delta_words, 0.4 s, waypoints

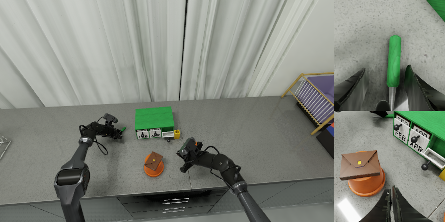R 56 683 353, -68 56 47, 57 1 82, 0. L -295 828 571, 29 80 52, 86 1 -51, 38. Camera 854, 0 75 66, 100 0 0

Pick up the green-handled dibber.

R right 0 tipaway 0 L right 4 down 12 near 2 tipnear 1 cw 1 open 1
